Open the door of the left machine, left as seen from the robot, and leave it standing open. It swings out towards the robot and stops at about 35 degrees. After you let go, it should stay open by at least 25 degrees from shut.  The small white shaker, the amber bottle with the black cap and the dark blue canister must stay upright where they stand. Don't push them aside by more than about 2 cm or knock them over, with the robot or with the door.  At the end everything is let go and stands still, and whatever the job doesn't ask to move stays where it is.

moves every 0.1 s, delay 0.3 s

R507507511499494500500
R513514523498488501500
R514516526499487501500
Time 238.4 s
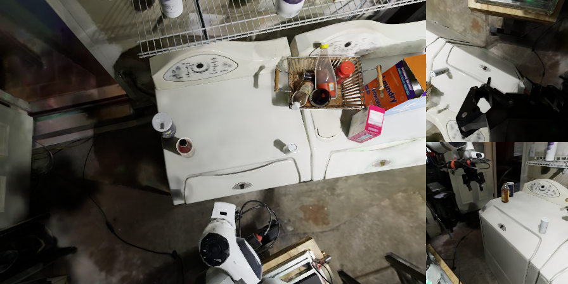C579 R515736222513599508421515440088e576647122

R518521532499486501500
R519524535499485500500
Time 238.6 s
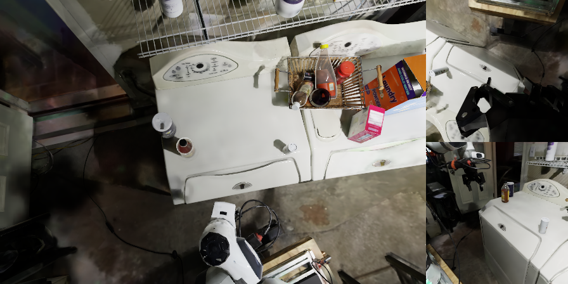C579 R516736223512599508423514438088e576647122

R521525537499484500500
R522527539499483500500
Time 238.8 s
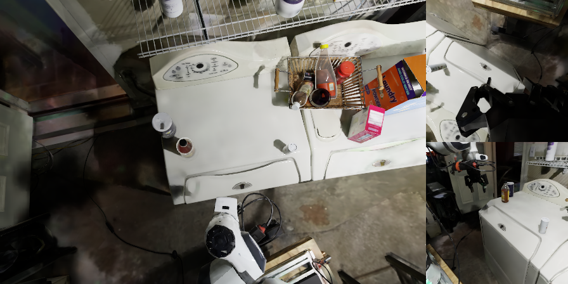C579 R518739226511599507427512433088e575647124

R522529539499483500500
R521529539500483500500
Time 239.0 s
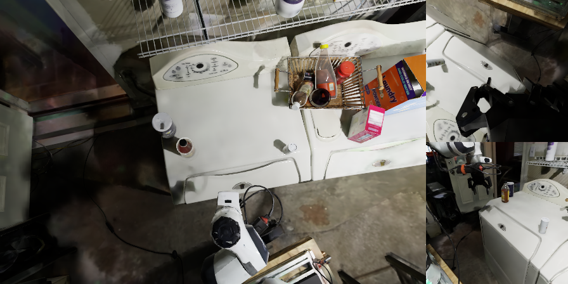C579 R520742231510599506432511428088e575646128

R519531538500482500500
R519531537500481500500
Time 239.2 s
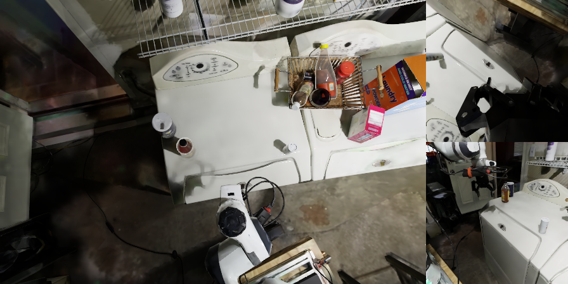C579 R524748237508600506439509421088e573646133

R516528534499483500500
R516530534499482500500
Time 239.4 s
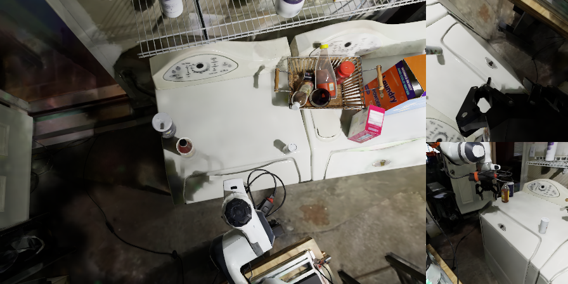C579 R526751240507600506444509418088e572646136

R514530535499480500500
R510524529499484501500
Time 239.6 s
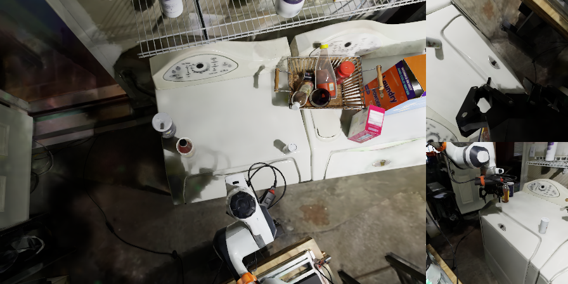C579 R530758245506600505453508412088e571646141

R508523527499484501500
R506521525499484502500
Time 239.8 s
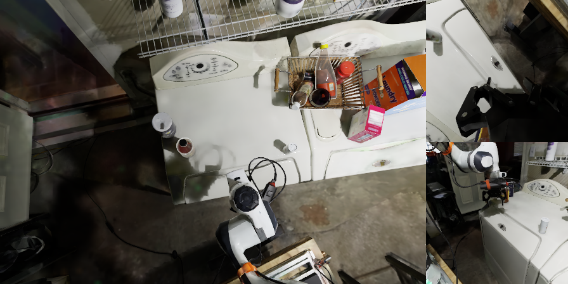C579 R532763249506600505462507408088e569647145

R504517523499485503500
R504516521498485503500
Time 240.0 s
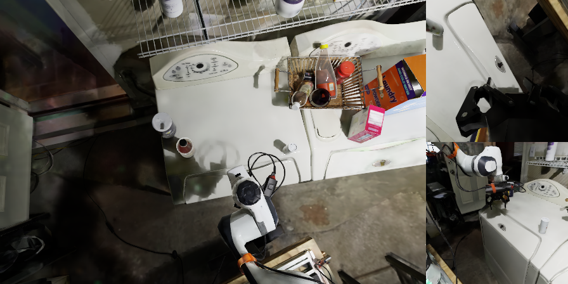C579 R534767252506600505469506405088e568648149

R503513519498486503500
R502511518499487502500
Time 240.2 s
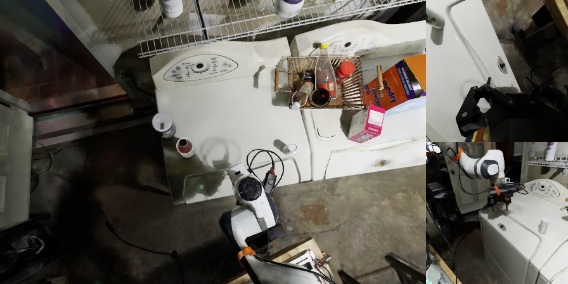C579 R535770254505600504477505403088e567648153

R501509516500489502500
R500507514500488503500
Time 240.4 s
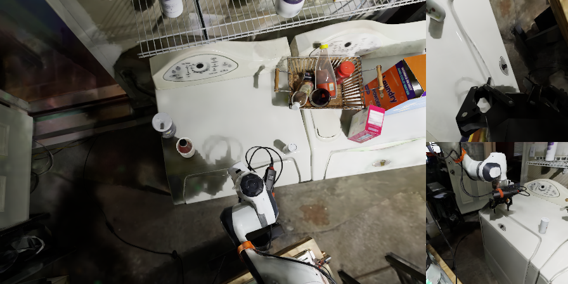C579 R536773256504600503484503401088e566649155

R500506513499486503500
R501506513499485503500
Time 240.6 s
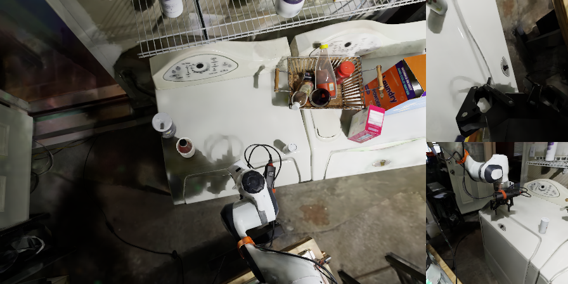C579 R537775257504600502490503401088e565650157

R501504513499489502500
R500503512499487503500
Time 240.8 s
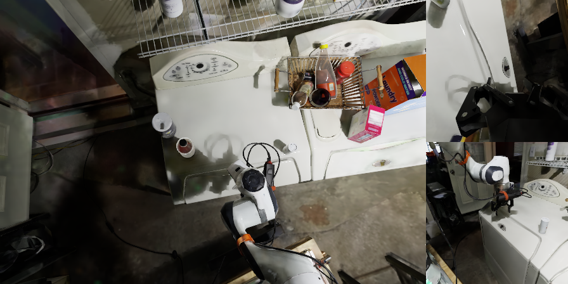C579 R537776257504600502495502400088e565650158

R499502511498483503500
R499501510499486503500
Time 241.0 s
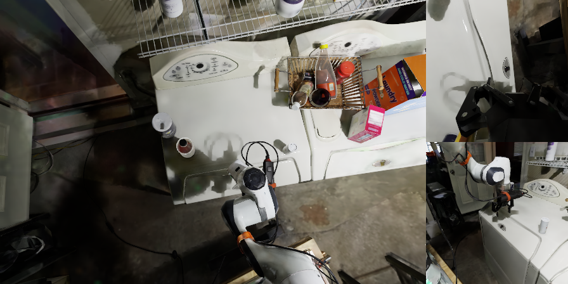C579 R538777258503600501504501400088e564651160

R499499509499492502500
R498498507500496502500
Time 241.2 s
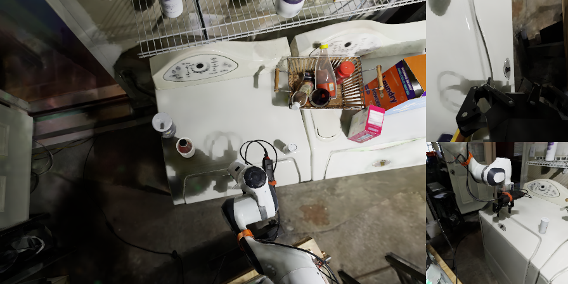C579 R538778259502600501509500400088e564651160

R498498506
R498497506
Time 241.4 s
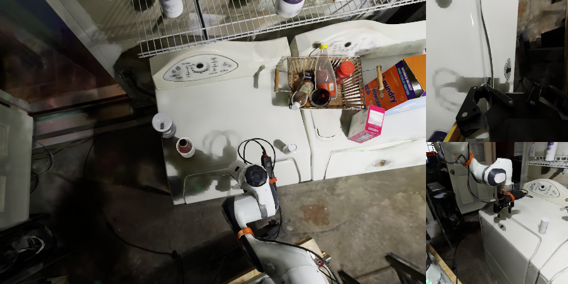C579 R538778259502600500516500401088e564651161

R498497505
R498498505
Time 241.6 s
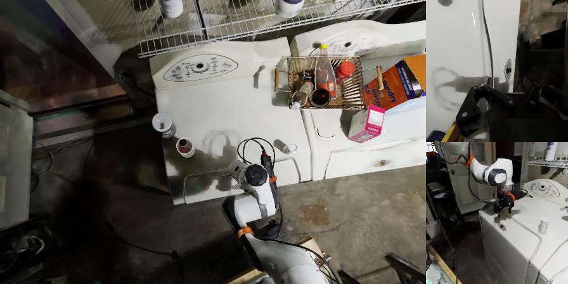C579 R538778260502600500517500402088e564651162

R499499503
R499500502
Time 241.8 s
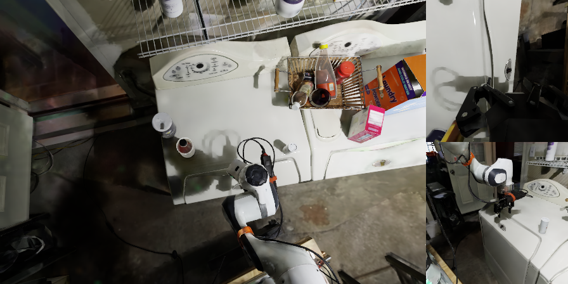C579 R538778260501600500518500402088e564651162

hold
hold
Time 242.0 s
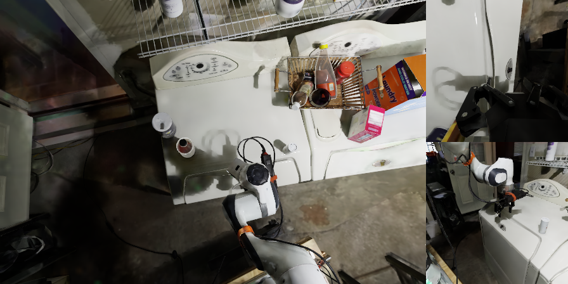C579 R538778261500600500518500402088e564651162

hold
hold
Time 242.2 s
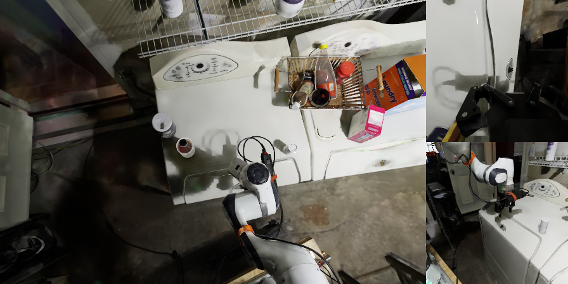C579 R537778261500600500518500402088e564652162

hold
R500506498
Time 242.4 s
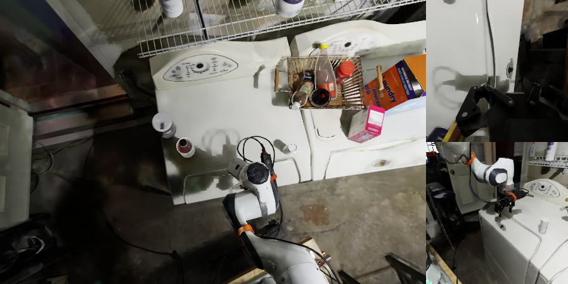C579 R537778261500600500518500402088e564652163

R501513497
R501523496
R501531497
R500535498
R500536498
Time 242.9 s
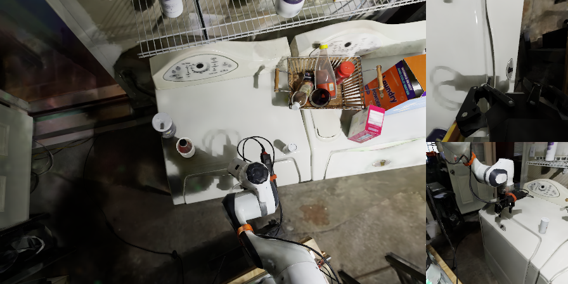C579 R537779261500600499518499402088e563652163

R500532499
R501529499
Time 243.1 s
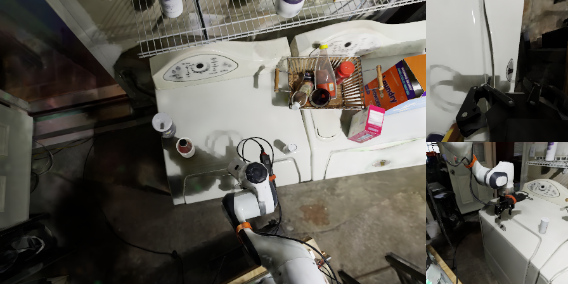C579 R537783261500600499518499402088e563653165

R501520498
R502513497
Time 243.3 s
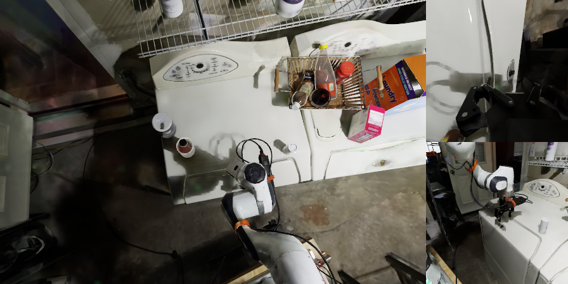C579 R537788260500600498518498402088e561654168

R503506493502502500500
R504502489502504501500
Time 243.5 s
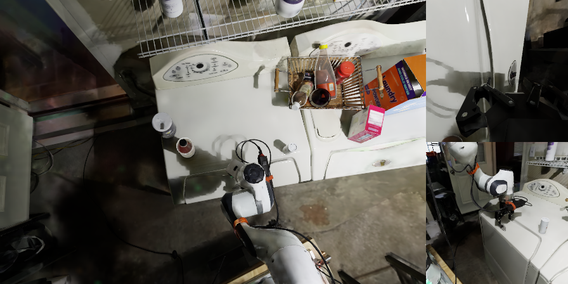C579 R537794260501600498518498402088e560656171

R506500481502508501500
R509499473503511500500
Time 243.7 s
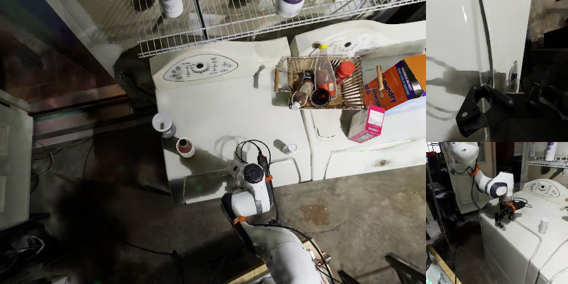C579 R538795260501600498518498402088e560656172

R511497462503515500500
R513495451502518500500
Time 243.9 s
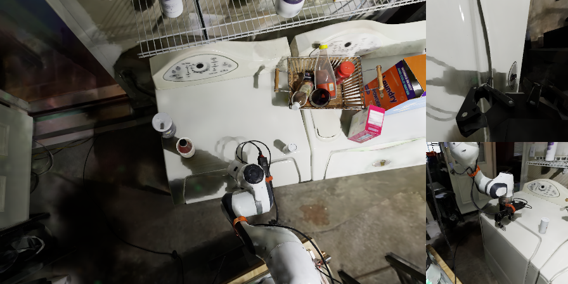C579 R538796259500600497516497401088e560656172

R514495441501520500500
R513495435501521499500
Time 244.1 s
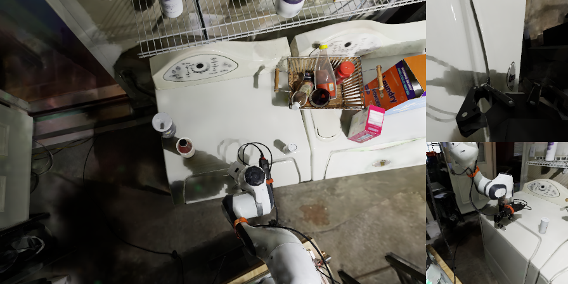C579 R538796258500600498512498401088e560656171

R510495447502515499500
R507495447502515499500
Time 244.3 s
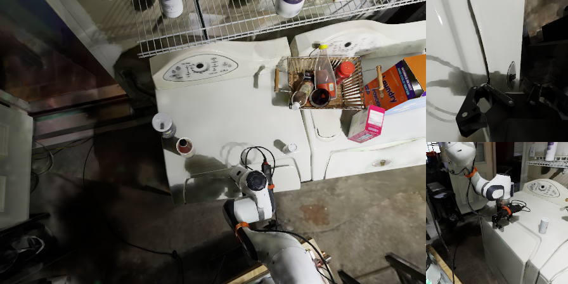C579 R540796252500600498501498400088e562654167

R505495446503516499500
R504495458503513499500
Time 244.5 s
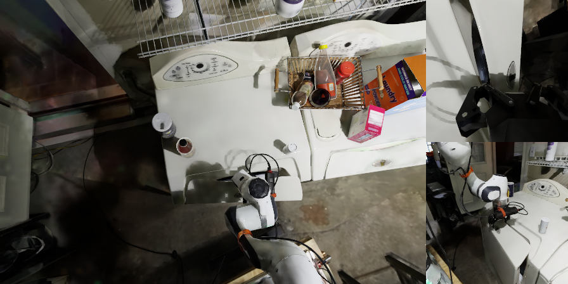C579 R541796244499600497492497400088e564652163

R502495455503513499500
R500495453503514499500
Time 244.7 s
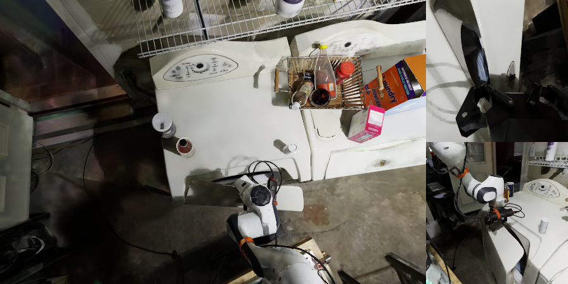C579 R542796239499600497484497401088e565650159

R499495455503514498500
R498495455503513499500
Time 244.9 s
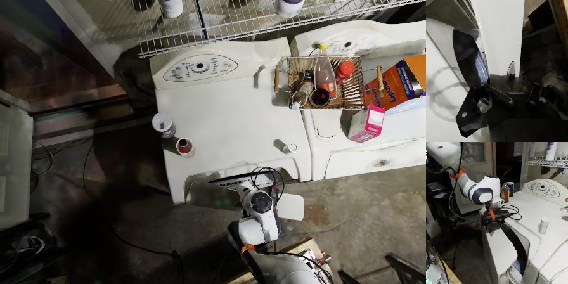C579 R542796233499600497478497403088e566649156

R498495462503510499500
R498495470504508499500
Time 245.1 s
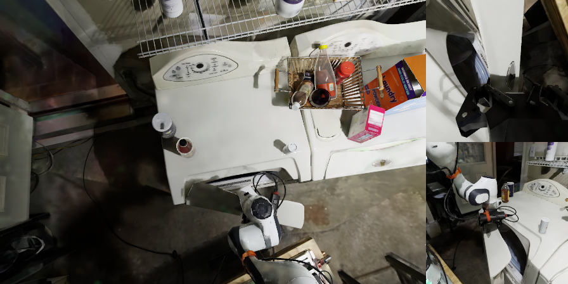C579 R542796230499600497472497404088e567649153

R499494479504505499500
R499493487504503499500
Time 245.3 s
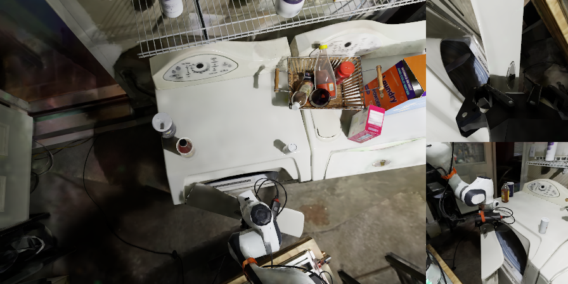C579 R542796225499600497466497406088e568648150

R500486493504501499500
R501478496503499499500
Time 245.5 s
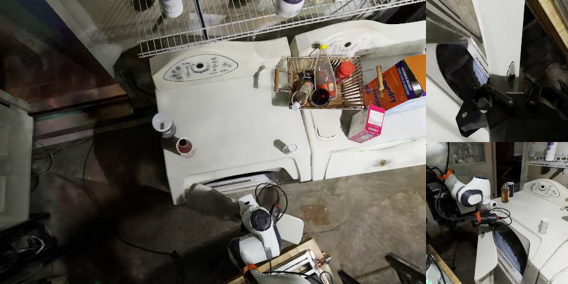C579 R541796220500600497462497408088e569647147

R502464497503498499500
R503452497502498499500
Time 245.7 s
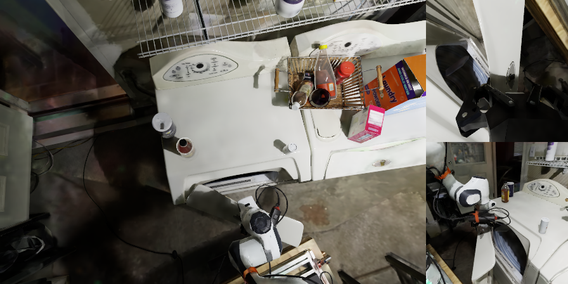C579 R541795220499600498461497408088e570647145

R503444498
R504442498
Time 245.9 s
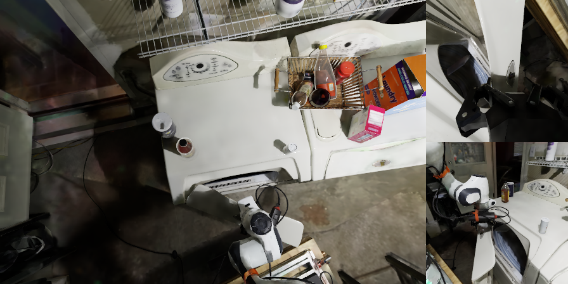C579 R541793221499600498462498408088e570647143

R506451497
R507461496
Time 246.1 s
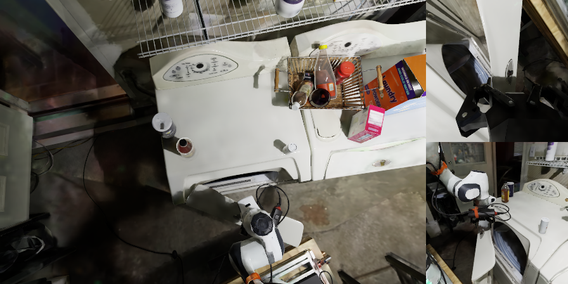C579 R540785221499600498462498407088e573646136

R507477495
R507488495501499497500
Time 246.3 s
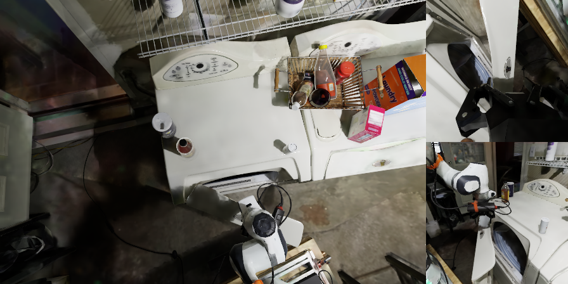C579 R540776221498600498463498407088e576646130

R507496496501500497500
R507499497501500497500
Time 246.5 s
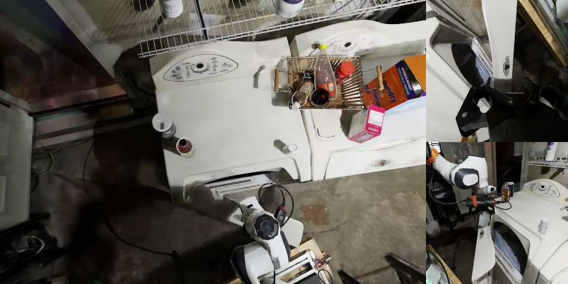C579 R540771221498600499463498407088e578647126

R507500497501500497500
R507500497501500497500
